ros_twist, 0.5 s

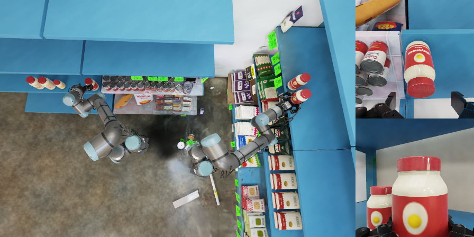R 624 -667 515, 77 -64 -1, -64 -77 1, 70. L 303 825 182, 62 24 -75, -34 94 1, 85. Camera -18 -3 1656, 21 2 -98, 33 -94 5

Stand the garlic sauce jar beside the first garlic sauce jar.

right_twist: {linear: {x: -0.013, y: 0.012, z: 0.011}, angular: {x: 0.00, y: 0.00, z: 0.00}}
right_gripper: {position: 0.030}
left_twist: {linear: {x: -0.015, y: -0.005, z: 0.010}, angular: {x: 0.00, y: -0.01, z: 0.00}}
left_gripper: {position: 0.087}
